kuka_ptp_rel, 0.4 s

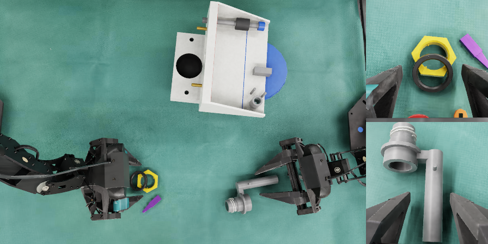R joints 32 13 75 19 -56 2, -115 -180 17, -19 82 -54, 98 20 -4, 36. L joints -26 10 49 -67 -20 40, -113 84 21, 2 -68 -73, -99 -9 6, 61. Camera -143 22 801, 20 -4 -98, 2 -100 4

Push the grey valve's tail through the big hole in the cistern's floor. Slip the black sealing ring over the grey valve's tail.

R: PTP_REL {A1 0.06, A2 -0.05, A3 -0.15, A4 0.16, A5 0.22, A6 -0.10}
R: GRIP(36.2)
L: PTP_REL {A1 -0.04, A2 0.01, A3 0.04, A4 0.09, A5 -0.03, A6 -0.14}
L: GRIP(59.9)
